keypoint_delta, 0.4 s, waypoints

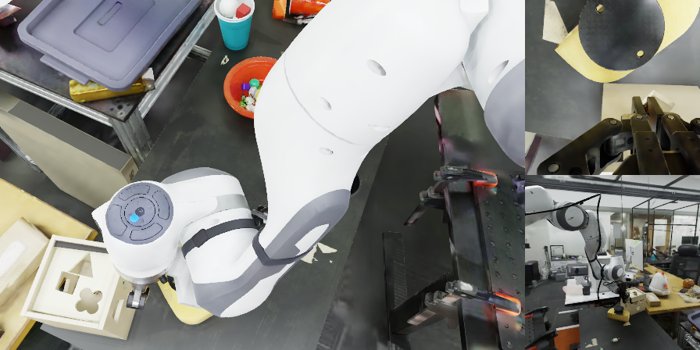R -196 766 181, -21 98 3, -14 0 -99, 9. Camera 868, 1 89 45, 100 -1 0

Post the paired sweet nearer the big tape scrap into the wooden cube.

R489508499476493494478493512
